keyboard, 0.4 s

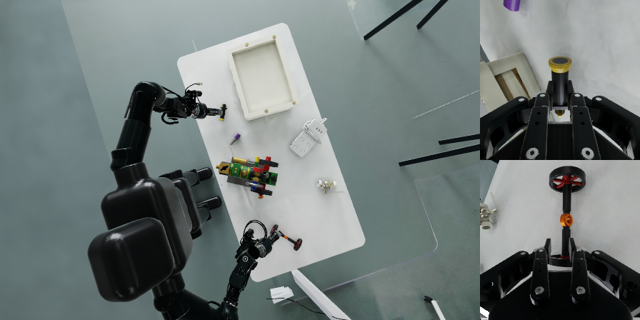R 183 1350 -307, 61 77 21, -42 53 -74, 30. L -92 1386 291, 71 70 7, -70 70 16, 20. Camera 1414, 0 100 4, 100 0 0

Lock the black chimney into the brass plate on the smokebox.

L> a1 x20
